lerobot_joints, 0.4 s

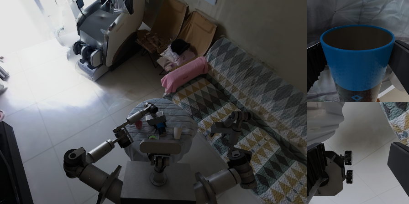R joints 147 -63 -57 -106 19 148 -1, 348 -441 175, 1 2 -100, 0 -100 -2, 72. L joints -8 106 -60 -16 -48 72 -53, 468 -35 39, -9 -36 -93, 18 -92 34, 72. Camera -170 28 1333, 56 1 -83, 3 -100 2
{"right_j1.pos": 147.2, "right_j2.pos": -62.6, "right_j3.pos": -57.1, "right_j4.pos": -106.0, "right_j5.pos": 18.9, "right_j6.pos": 148.2, "right_j7.pos": -1.2, "right_grip.pos": 100, "left_j1.pos": -8.4, "left_j2.pos": 105.8, "left_j3.pos": -60.5, "left_j4.pos": -15.8, "left_j5.pos": -48.5, "left_j6.pos": 72.0, "left_j7.pos": -53.1, "left_grip.pos": 100}

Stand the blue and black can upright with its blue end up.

{"right_j1.pos": 147.2, "right_j2.pos": -62.6, "right_j3.pos": -57.1, "right_j4.pos": -106.0, "right_j5.pos": 18.9, "right_j6.pos": 148.2, "right_j7.pos": -1.2, "right_grip.pos": 99, "left_j1.pos": -8.7, "left_j2.pos": 106.3, "left_j3.pos": -60.5, "left_j4.pos": -14.6, "left_j5.pos": -48.6, "left_j6.pos": 71.4, "left_j7.pos": -52.8, "left_grip.pos": 97}
